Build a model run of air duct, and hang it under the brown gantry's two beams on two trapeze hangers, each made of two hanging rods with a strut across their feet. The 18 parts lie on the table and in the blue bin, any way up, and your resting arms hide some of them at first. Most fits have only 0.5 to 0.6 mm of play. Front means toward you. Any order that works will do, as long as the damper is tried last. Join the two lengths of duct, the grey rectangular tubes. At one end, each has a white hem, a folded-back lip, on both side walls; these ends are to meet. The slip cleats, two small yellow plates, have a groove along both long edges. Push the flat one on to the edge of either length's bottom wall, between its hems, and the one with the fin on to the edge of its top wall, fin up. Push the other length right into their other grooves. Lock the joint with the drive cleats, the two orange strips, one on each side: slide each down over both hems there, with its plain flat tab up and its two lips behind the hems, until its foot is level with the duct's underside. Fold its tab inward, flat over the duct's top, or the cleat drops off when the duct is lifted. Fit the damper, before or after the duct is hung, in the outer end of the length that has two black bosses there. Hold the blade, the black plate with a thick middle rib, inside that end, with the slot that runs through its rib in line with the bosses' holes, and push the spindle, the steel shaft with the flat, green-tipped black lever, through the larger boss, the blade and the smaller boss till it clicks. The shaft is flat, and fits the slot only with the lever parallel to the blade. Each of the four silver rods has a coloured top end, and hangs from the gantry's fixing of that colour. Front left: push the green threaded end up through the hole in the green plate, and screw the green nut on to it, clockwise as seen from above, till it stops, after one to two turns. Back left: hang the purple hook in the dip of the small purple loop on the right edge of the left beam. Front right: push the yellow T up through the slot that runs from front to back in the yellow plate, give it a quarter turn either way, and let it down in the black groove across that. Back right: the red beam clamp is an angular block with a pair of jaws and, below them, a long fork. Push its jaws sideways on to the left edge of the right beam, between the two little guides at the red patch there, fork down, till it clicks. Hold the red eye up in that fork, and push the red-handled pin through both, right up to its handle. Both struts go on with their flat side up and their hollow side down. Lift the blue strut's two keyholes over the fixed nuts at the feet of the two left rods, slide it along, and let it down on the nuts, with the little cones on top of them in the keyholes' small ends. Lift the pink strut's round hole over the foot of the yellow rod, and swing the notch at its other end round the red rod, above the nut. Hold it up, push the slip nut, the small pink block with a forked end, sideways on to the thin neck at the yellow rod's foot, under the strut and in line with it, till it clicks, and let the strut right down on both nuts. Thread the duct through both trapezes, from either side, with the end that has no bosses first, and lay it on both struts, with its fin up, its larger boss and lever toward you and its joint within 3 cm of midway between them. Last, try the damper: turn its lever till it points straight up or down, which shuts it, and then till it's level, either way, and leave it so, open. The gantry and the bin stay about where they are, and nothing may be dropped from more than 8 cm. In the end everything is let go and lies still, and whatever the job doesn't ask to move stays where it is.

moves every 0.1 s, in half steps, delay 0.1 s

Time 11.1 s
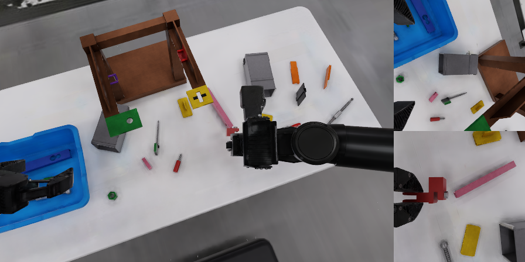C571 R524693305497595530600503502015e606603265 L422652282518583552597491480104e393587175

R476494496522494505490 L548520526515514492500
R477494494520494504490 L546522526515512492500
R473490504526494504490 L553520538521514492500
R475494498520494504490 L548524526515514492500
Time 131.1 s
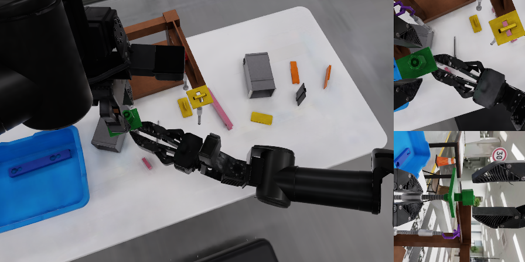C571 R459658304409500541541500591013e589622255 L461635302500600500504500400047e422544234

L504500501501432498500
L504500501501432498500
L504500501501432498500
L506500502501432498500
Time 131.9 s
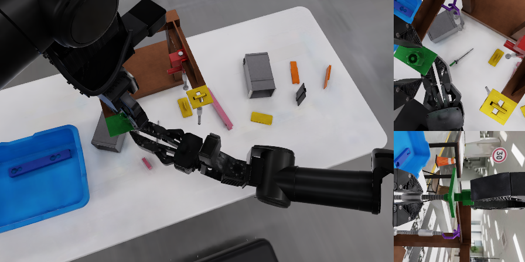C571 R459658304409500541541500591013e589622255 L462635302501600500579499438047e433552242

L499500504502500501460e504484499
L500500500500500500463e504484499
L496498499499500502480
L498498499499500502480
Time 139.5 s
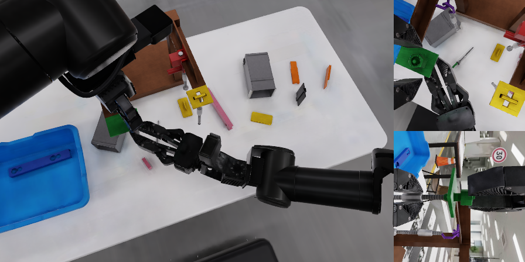C571 R459657304409499541541500591013e589622256 L462636301500600500571500430047e431552241

L491494516504480501500e514478502
L490494511502496501460
L490496505501500503460
L495498503501500503464
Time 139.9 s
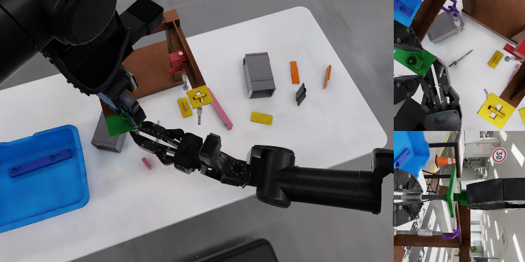C571 R459657304409500541541500591013e589622256 L462636303501600501579499439029e434550242

L498498499500500500479
L498498499500500500479
L498498499500500500479
hold
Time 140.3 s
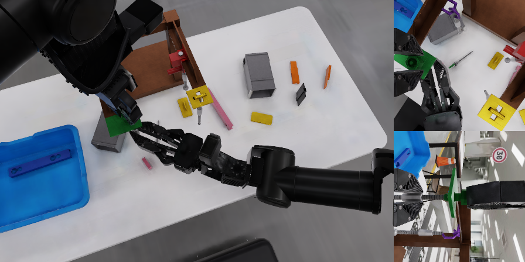C571 R459657303409500541541500591013e589622256 L462635303501600501579500439022e433550242

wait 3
L500500500500516500490
L500502500500532500490
L500504500501538503490
L498504499501538503490
L498502499501538503490e494466487
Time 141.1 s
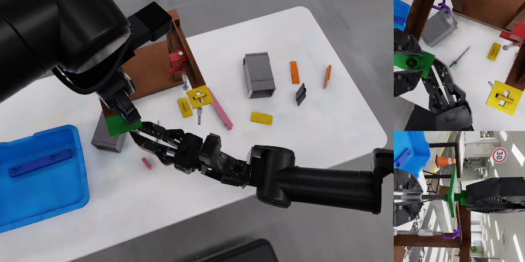C571 R459657303409500541541500591013e589622256 L462636303502600501564499423022e432546240

L498502499501538503490e492472487
L496502501501538503490
L498502499500538500490
L497502501500538500490
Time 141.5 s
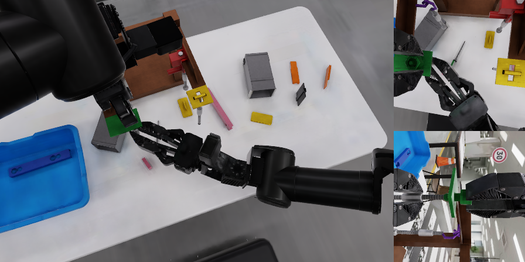C571 R459658304409500541541500591013e589622256 L462636303501600501540500409022e430541237

L497502501502536501490
L497502501501536503490
L497502501501538503490
L497502501502538501490e480508489
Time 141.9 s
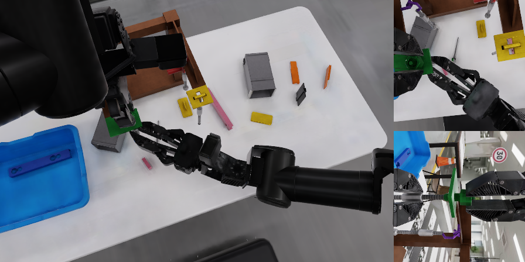C571 R459658304409500541541500591013e589622256 L462636303501600500514500401022e427539235

L497502501500538500490e480510491
L499504502500536500490
L497504503500536500490
L497502503502536501490
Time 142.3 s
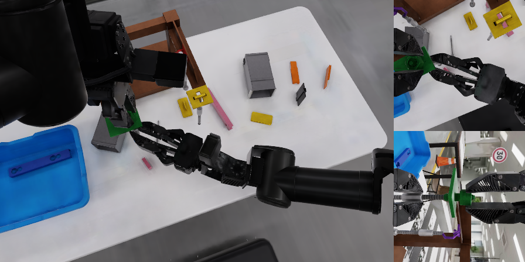C571 R459658304409500541541500591013e589622255 L462636302501600500485500401022e424540233

L497502503502536501490
L497500503502536501490
L497500503500536500490
L499502504500536500490
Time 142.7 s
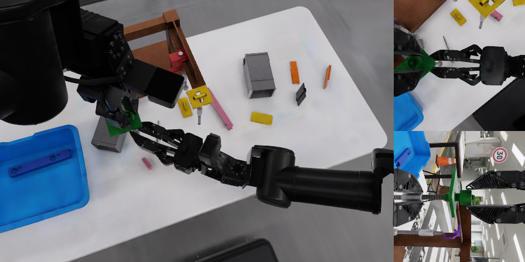C571 R459658304409500541541500591013e589622255 L462636302501600500458500409022e422541232

L499504504501536498490
L499504504503536499490e491524501
L499504504502536501490e494524504
L499504504500536500490
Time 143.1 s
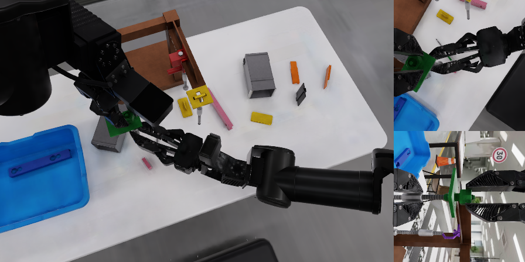C571 R459658304409500541541500591013e589622255 L461636302501600500435500424022e421543232

L498502506500534500490
L498502506500534500490
L498502506502536501490
L498502506502536501490
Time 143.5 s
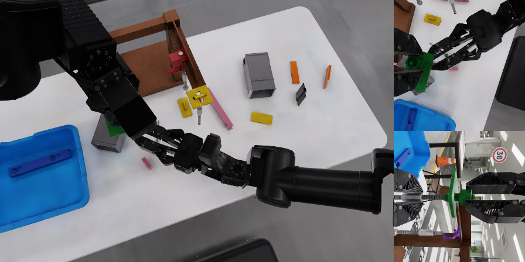C571 R459658304409500541541500591013e589622255 L461636302501600499417500445022e422546234

L498502506500536500490
L500502506501520498490
L500502506
L500502506
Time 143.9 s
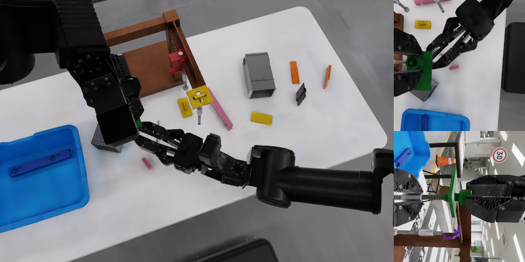C571 R459658304409500541541500591013e589622255 L461636302501600499407500462022e424548236

L500502506
L500500500500500500490
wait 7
L500500500500500500527
L500500500500500500527
L500500500500500500523
L500500500500500500509
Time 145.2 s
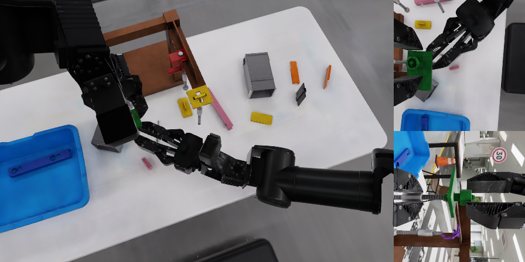C571 R459657303409499541541500591013e589622255 L461636302501600499407500462043e424548236

hold
hold
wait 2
L500500500500470500500
L500500500500440500500
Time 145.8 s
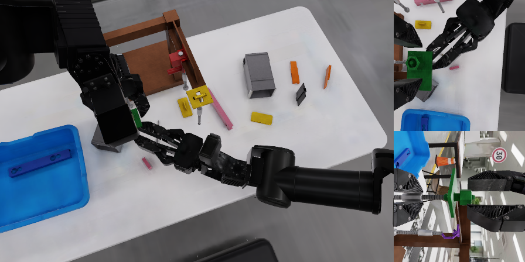C571 R459657303409499541541500591013e589622255 L461636303501600499410501457048e424548236

L500500494499434502500
L501500492497434501500
L500500494497434501500
L499500497499432502500e497498497
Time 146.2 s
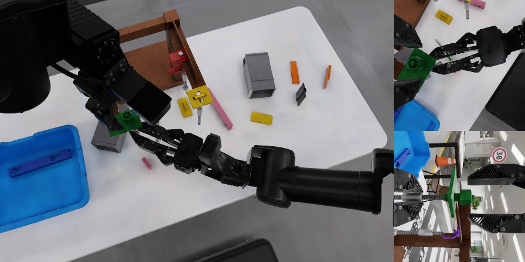C571 R459657303409500541541500591013e589622255 L461636303501600499442500419048e421544233

L503500497499434502500e501504503
L508500494498434499500
L508502496500434500500
L504500499499434502500
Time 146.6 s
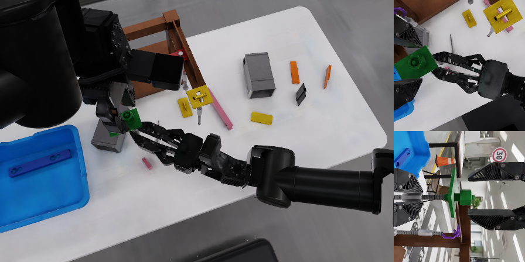C571 R459657303409500541541500591013e589622255 L461636302501600499490499401048e422544233

L505500497497432501500
L506500502500432500500
L506500502500432500500e524542525
L506500500500432500500e525550527
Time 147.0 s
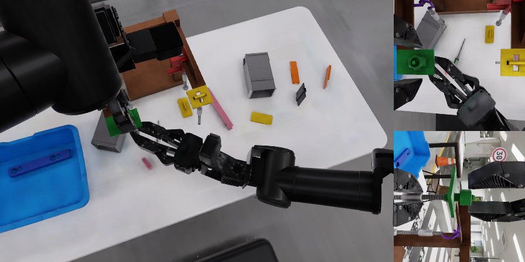C571 R459657303409500541541500591013e589622255 L460636302500600499541499409048e427547238

L511504499499432497500
L508502501499432497500
L508500502501460496500
L494492513506480502500e512476502
